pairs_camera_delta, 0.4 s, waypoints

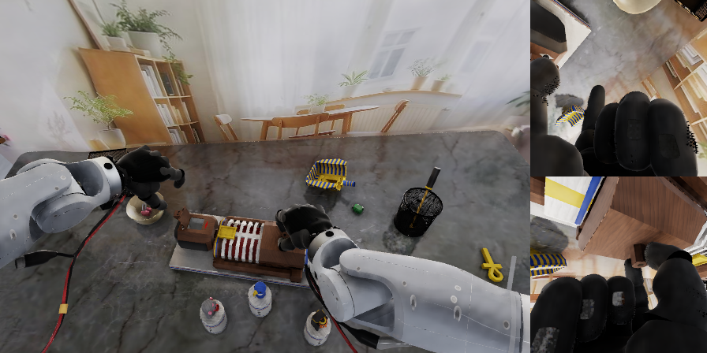R 34 129 701, -61 42 67, -15 77 -62, 12, tips -6 -139 213, 3 -149 191, -6 -114 116, 1 -118 100, 4 -112 83. L -222 40 709, 25 70 67, 33 -71 62, 43, tips -24 140 199, -14 189 192, -14 134 98, -5 130 90, 3 129 80. Camera 711, -2 -66 -75

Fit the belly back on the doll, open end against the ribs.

R: position x=+5 y=-18 z=-15 rotation rx=-2.3 ry=-0.5 rz=+0.6 grip=-12 thumb thumb_x=+0 thumb_y=+0 thumb_z=+0 index index_x=+0 index_y=+0 index_z=+0 middle middle_x=+0 middle_y=+0 middle_z=+0 little little_x=+0 little_y=+0 little_z=+0 | L: position x=+0 y=+0 z=+0 grip=-1 thumb thumb_x=+0 thumb_y=+0 thumb_z=+0 index index_x=+0 index_y=+0 index_z=+0 middle middle_x=+0 middle_y=+0 middle_z=+0
